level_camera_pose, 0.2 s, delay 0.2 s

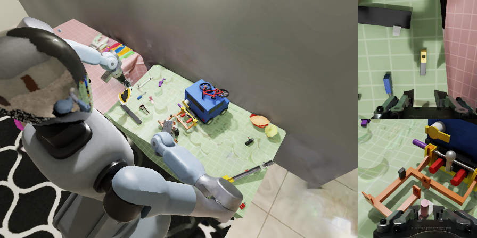R -25 1044 621, 16 72 68, 97 1 -23, 22. L -324 1056 926, 18 96 20, -75 0 66, 31. Camera 1122, 0 84 55, 100 0 0
R494761405516572568597501477022 L419764482518596520425500566031

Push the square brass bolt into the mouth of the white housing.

R494761405516572568597501477000 L419766481518596520425500566032
